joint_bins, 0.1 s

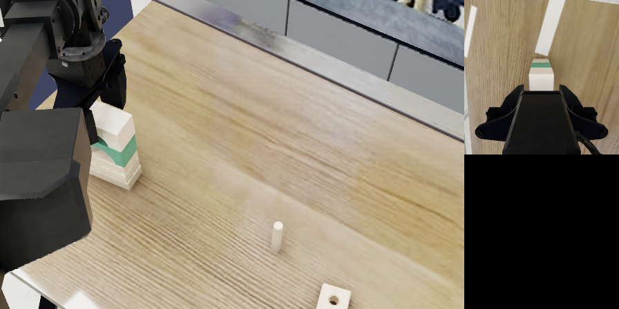R joints 35 13 9 1 66 -60, 276 195 100, 0 1 -100, 100 10 1, 44. Camera 5 -121 584, 50 30 -81, 52 -86 0

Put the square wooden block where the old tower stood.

128 127 126 128 131 129 215
